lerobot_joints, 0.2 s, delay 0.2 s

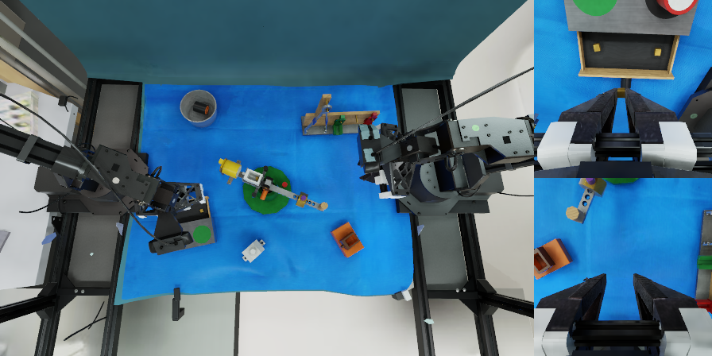R joints 3 -32 39 0 63 0, -13 -211 202, -1 34 -94, 100 5 0, 28. L joints -18 -13 42 -1 63 58, -78 238 100, 0 2 -100, -25 97 2, 7. Camera -167 21 772, 23 -2 -97, 0 -100 2
{"right_j1.pos": 3.0, "right_j2.pos": -32.2, "right_j3.pos": 39.0, "right_j4.pos": -0.2, "right_j5.pos": 62.6, "right_j6.pos": 0.3, "right_grip.pos": 44, "left_j1.pos": -18.5, "left_j2.pos": -13.4, "left_j3.pos": 41.6, "left_j4.pos": -0.7, "left_j5.pos": 63.4, "left_j6.pos": 57.5, "left_grip.pos": 12}

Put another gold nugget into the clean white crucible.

{"right_j1.pos": 3.0, "right_j2.pos": -32.2, "right_j3.pos": 39.0, "right_j4.pos": -0.2, "right_j5.pos": 62.6, "right_j6.pos": 0.3, "right_grip.pos": 44, "left_j1.pos": -8.5, "left_j2.pos": -10.7, "left_j3.pos": 25.9, "left_j4.pos": -0.5, "left_j5.pos": 75.5, "left_j6.pos": 66.3, "left_grip.pos": 0}
